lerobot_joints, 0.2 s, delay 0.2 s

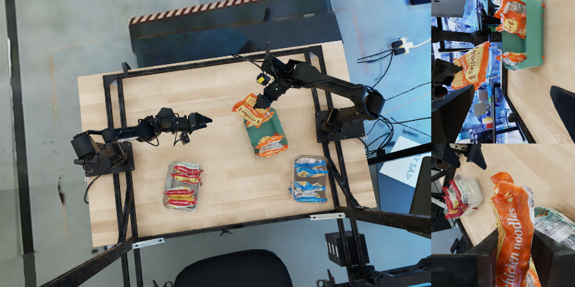R joints -34 82 70 -53 -35 25, 94 -134 217, -29 60 -74, 53 -55 -65, 24. L joints 20 83 26 40 21 95, 68 68 155, -5 -96 -29, 0 29 -96, 79. Camera -209 74 1448, 15 -2 -99, -15 -99 0
{"right_j1.pos": -33.5, "right_j2.pos": 82.0, "right_j3.pos": 69.8, "right_j4.pos": -53.0, "right_j5.pos": -35.1, "right_j6.pos": 25.4, "right_grip.pos": 31, "left_j1.pos": 19.9, "left_j2.pos": 83.2, "left_j3.pos": 25.8, "left_j4.pos": 40.0, "left_j5.pos": 21.4, "left_j6.pos": 95.4, "left_grip.pos": 99}

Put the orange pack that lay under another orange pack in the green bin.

{"right_j1.pos": -17.0, "right_j2.pos": 90.1, "right_j3.pos": 83.6, "right_j4.pos": -72.7, "right_j5.pos": -14.6, "right_j6.pos": 2.8, "right_grip.pos": 0, "left_j1.pos": 19.9, "left_j2.pos": 83.2, "left_j3.pos": 25.8, "left_j4.pos": 40.0, "left_j5.pos": 21.4, "left_j6.pos": 95.4, "left_grip.pos": 100}
